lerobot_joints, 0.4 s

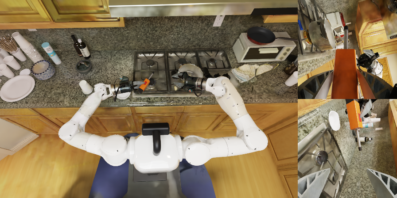R joints 38 -6 -27 -108 17 -36 35, 463 -145 257, 44 81 -39, 24 31 92, 62. L joints 26 -19 -19 -97 -144 49 -23, 449 67 220, 21 -98 -1, -24 -6 97, 35. Camera -160 18 1092, 49 1 -87, 0 -100 -2
{"right_j1.pos": 38.4, "right_j2.pos": -5.6, "right_j3.pos": -27.0, "right_j4.pos": -108.0, "right_j5.pos": 16.8, "right_j6.pos": -35.5, "right_j7.pos": 35.0, "right_grip.pos": 73, "left_j1.pos": 26.2, "left_j2.pos": -19.3, "left_j3.pos": -19.0, "left_j4.pos": -97.1, "left_j5.pos": -143.6, "left_j6.pos": 49.3, "left_j7.pos": -23.0, "left_grip.pos": 41}

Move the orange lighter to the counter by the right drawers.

{"right_j1.pos": 22.5, "right_j2.pos": -18.1, "right_j3.pos": -28.9, "right_j4.pos": -105.9, "right_j5.pos": -13.6, "right_j6.pos": -47.5, "right_j7.pos": -12.0, "right_grip.pos": 72, "left_j1.pos": 30.1, "left_j2.pos": -16.2, "left_j3.pos": -18.3, "left_j4.pos": -100.4, "left_j5.pos": -143.6, "left_j6.pos": 47.8, "left_j7.pos": -28.7, "left_grip.pos": 25}
